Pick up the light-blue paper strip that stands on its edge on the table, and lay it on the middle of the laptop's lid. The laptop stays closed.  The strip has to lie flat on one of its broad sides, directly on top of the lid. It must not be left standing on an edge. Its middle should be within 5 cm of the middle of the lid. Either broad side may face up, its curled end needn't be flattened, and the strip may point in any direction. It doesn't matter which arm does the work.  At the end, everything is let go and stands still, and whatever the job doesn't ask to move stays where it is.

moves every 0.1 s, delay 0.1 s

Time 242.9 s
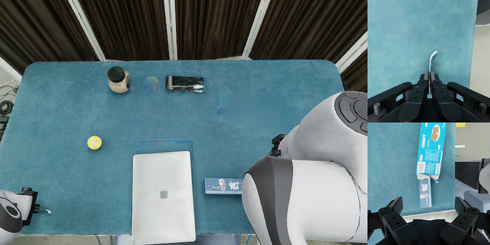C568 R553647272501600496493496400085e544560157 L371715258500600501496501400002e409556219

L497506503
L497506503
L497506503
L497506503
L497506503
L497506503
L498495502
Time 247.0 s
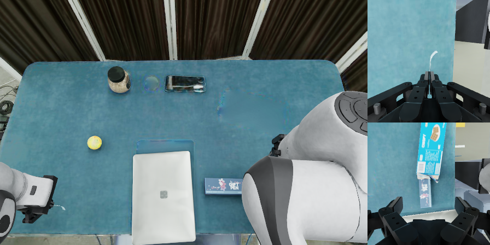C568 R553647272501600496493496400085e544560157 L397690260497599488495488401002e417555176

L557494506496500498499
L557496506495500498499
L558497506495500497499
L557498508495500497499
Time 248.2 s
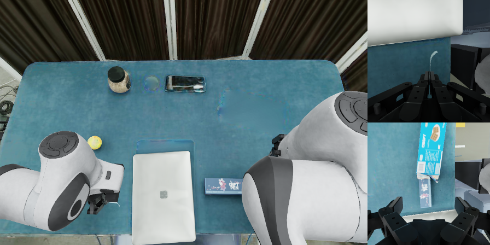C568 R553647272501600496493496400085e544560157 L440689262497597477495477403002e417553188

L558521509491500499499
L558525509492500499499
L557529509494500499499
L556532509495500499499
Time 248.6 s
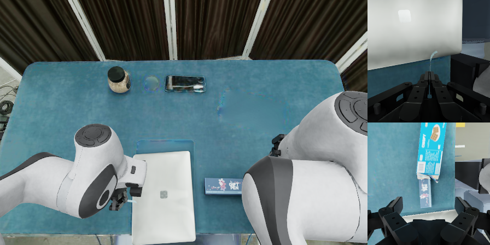C568 R553647272501600496493496400085e544560157 L453692263497596471494471405002e422552199

L552536509497500498499
L546538508497499498499
L540537507
L531531507
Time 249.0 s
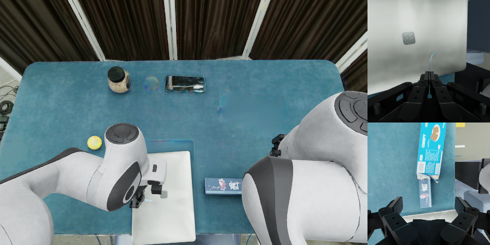C568 R553647272501600496493496400085e544560157 L465699264496595468494468405002e429553211

L526529506
L523526506
L521525505
L520524504
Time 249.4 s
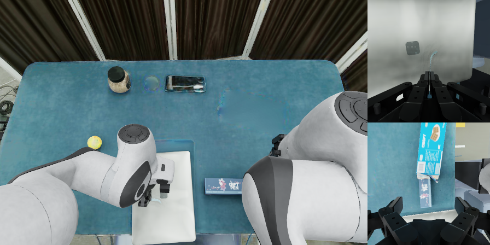C568 R553647272501600496493496400085e544560157 L469704265496594467494467406002e433555218

L519522503
L517519503
L517518503
L516518503
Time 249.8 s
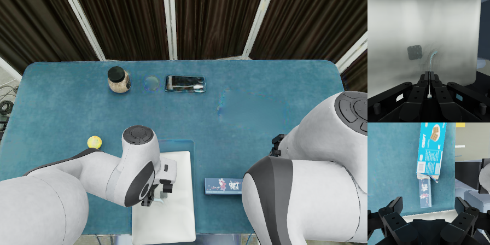C568 R553647272501600496493496400085e544560157 L470708265497594467494467406002e435556222

L516520502
L515519502
L514517502
L513514502
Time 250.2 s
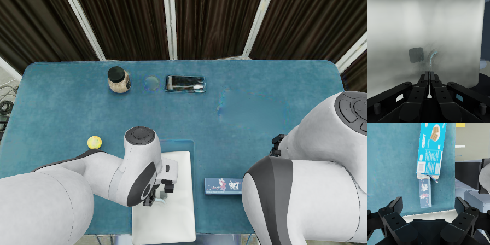C568 R553647272501600496493496400085e544560157 L471710265497594467494467406002e436557223

L513512502
L513511502
L513511502
L513511502
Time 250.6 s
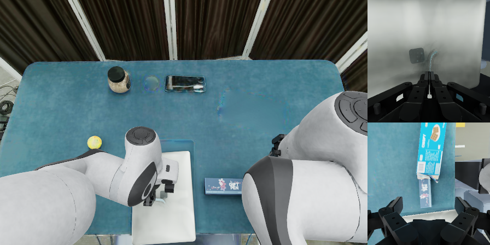C568 R553647272501600496493496400085e544560157 L471710266497594467494467406002e437558224

L511510501
L507508501
L502505502
L500503502
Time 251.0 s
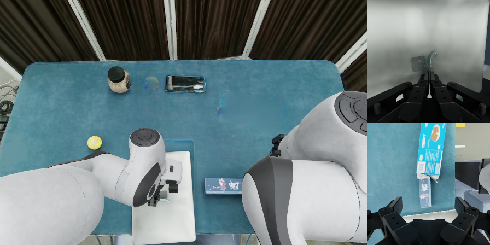C568 R553647272501600496493496400085e544560157 L474712265498594467494467406002e439559226

L500503502
L500503502
L500503502
L500503502
L500503502
L500503502
L500503502
L500503502
L500503501
L500503501
L500503501
L500503501
L500503501
L500503501
L500503501
L500503501
L500503501
L500503501
L500503501
L500503501
L500502501
L500502501
L500502501
L500502501
L500502501
L500503501
L500502501
L500502501
L500502501
L500502501501501500514
L500502501501501500506
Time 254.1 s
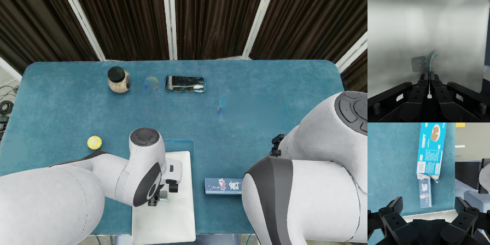C568 R553647272501600496493496400085e544560157 L474712266498594467495467406003e439559226

L500502501
hold
L498499499
L498499499
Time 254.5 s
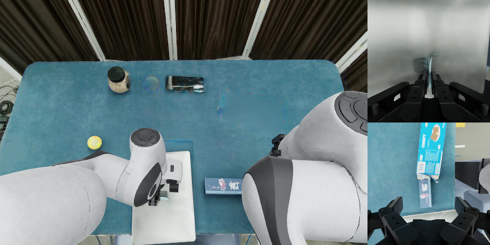C568 R553647272501600496493496400085e544560157 L475713266498595468495468406008e439559227

L498499499
L498499499
L498499499
L498499499
L498499499
L499499507
L499500516
L500497526
L501495534
L502486534498500500507
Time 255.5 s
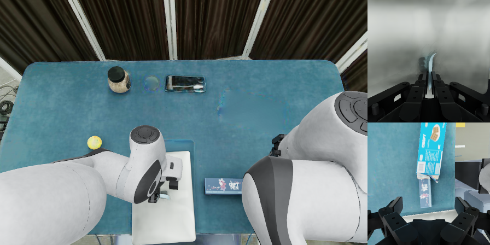C568 R553647272501600496493496400085e544560157 L475713270498595469494469405008e439559228

L502477532498500501507
L501463527498500501525
L500451522498500501520
L498442515499500500540
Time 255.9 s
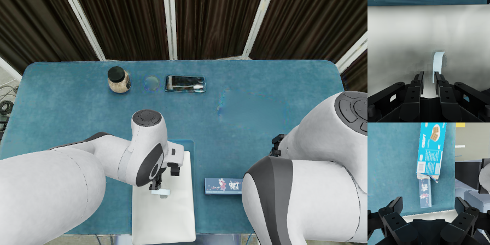C568 R553647272501600496493496400085e544560157 L476708278498595468494468405023e439560229

L497436509500499500540
L495449504500499501540
L494465500500498501540
L493481498500498502531
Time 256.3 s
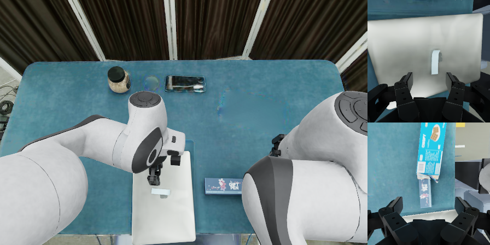C568 R553647272501600496493496400085e544560157 L477694282499595468492468406059e435557223

L493491497499498502522
L493494497499498502513
L493494497
L493494498
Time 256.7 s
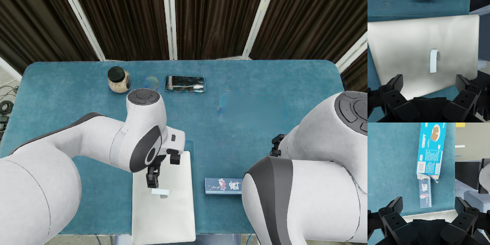C568 R553647272501600496493496400085e544560157 L477692282499595468492468406085e434556221

L493494498
L493494498
L494494498
L494494498
L495494498
L496494498
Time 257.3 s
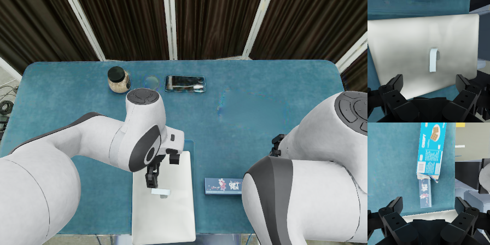C568 R553647272501600496493496400085e544560157 L476692282499595467492467406085e434556221

L496494498
L497494498
L497494498
L497494498
L498495498
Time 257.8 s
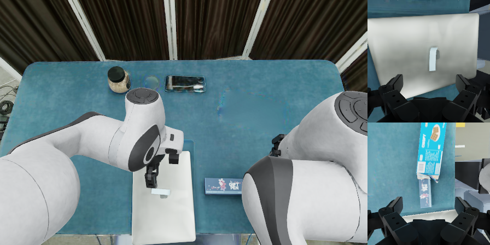C568 R553647272501600496493496400085e544560157 L476692282498594467493467406085e434556221

L499495498
L499495498
L499495498
L499495498
L499495498
L499495498
L499496499
L499498499
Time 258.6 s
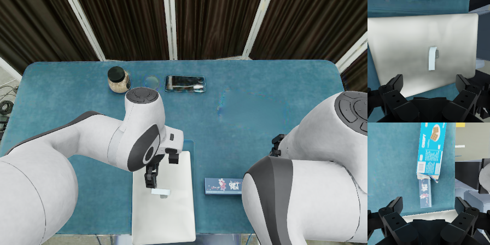C568 R553647272501600496493496400085e544560157 L475691282498594467494467406085e433556220

hold
hold
L499501498
hold
hold
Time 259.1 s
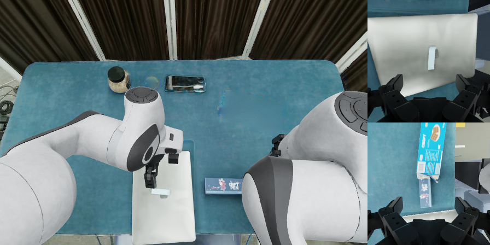C568 R553647272501600496493496400085e544560157 L475690282498594467494467406085e433556220

hold
hold
hold
hold
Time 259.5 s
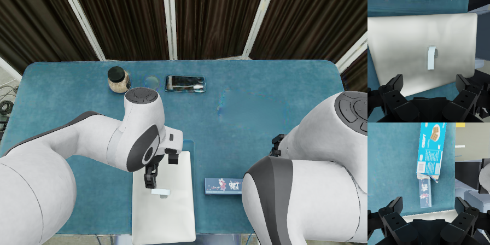C568 R553647272501600496493496400085e544560157 L475690281498594467494467406085e433556220

hold
hold
hold
hold
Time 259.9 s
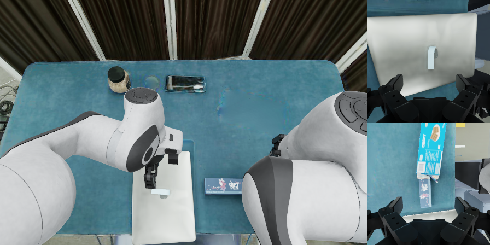C568 R553647272501600496493496400085e544560157 L475690281498594467494467406085e433556220

hold
hold
hold
hold
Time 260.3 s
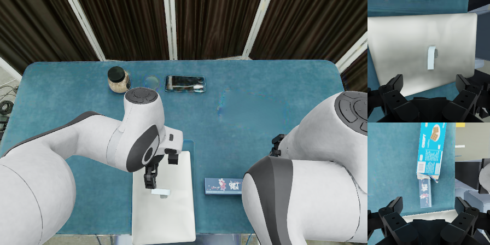C568 R553647272501600496493496400085e544560157 L475690281498594467494467406085e433556220

done
